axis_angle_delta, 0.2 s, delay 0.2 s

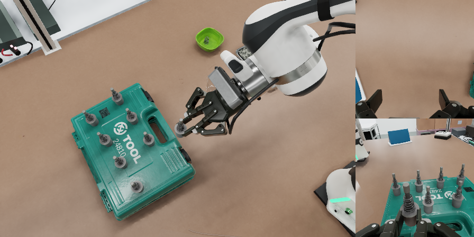R 364 -148 202, 11 87 -48, 99 -12 0, 26. L 547 530 522, -2 -6 -100, 10 -99 6, 90. Camera 152 15 810, 36 -24 -90, -53 -85 1

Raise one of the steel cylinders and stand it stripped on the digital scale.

right position: 0.2 -0.8 0.7; rotation: 0.49 0.03 -0.87 1.4; gripper: 0.0
